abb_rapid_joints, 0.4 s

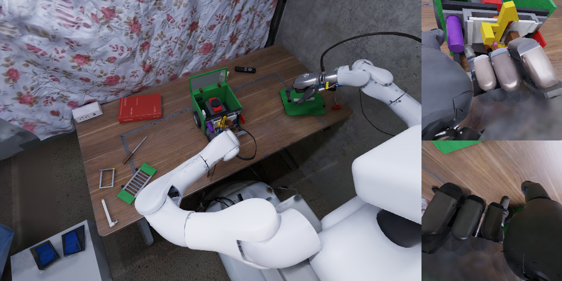R joints -80 -63 27 -115 -19 20 47, 459 -328 191, 0 0 -100, -98 -18 0, 29, tips -63 -142 232, -62 -181 230, -25 -142 141, -5 -144 132, 11 -151 128. L joints 3 51 78 -134 146 -67 4, 527 86 118, 99 4 -14, -6 -76 -64, 32, tips -71 143 216, -72 187 220, -35 149 126, -22 154 116, -3 163 109. Camera 30 341 963, 46 -23 -86, -45 -89 0
T_ROB_R: MoveAbsJ [-79.9,-63.2,27.0,-114.8,-18.8,20.3,47.3], vmax, fine, tool0;
T_ROB_R: g_MoveTo 28.9;
T_ROB_R: Set_thumb [-63.1,-142.4,231.6];
T_ROB_R: Set_index [-62.2,-181.0,230.2];
T_ROB_R: Set_middle [-25.0,-142.1,141.5];
T_ROB_R: Set_ring [-5.2,-143.6,131.6];
T_ROB_R: Set_little [11.1,-150.9,128.0];
T_ROB_L: MoveAbsJ [3.4,51.4,78.2,-133.6,146.1,-67.0,4.2], vmax, fine, tool0;
T_ROB_L: g_MoveTo 32.0;
T_ROB_L: Set_thumb [-70.9,143.2,216.2];
T_ROB_L: Set_index [-72.0,186.9,219.9];
T_ROB_L: Set_middle [-34.9,149.4,125.5];
T_ROB_L: Set_ring [-21.6,153.7,116.2];
T_ROB_L: Set_little [-2.6,162.6,108.5];

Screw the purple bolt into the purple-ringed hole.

T_ROB_R: g_MoveTo 30.4;
T_ROB_R: Set_thumb [-63.1,-142.5,231.6];
T_ROB_R: Set_index [-62.2,-180.9,230.2];
T_ROB_R: Set_little [11.0,-151.0,127.9];
T_ROB_L: MoveAbsJ [10.1,63.3,74.0,-134.8,143.7,-44.7,5.4], vmax, fine, tool0;
T_ROB_L: g_MoveTo 37.2;
T_ROB_L: Set_thumb [-71.4,142.1,216.4];
T_ROB_L: Set_index [-72.5,188.0,220.1];
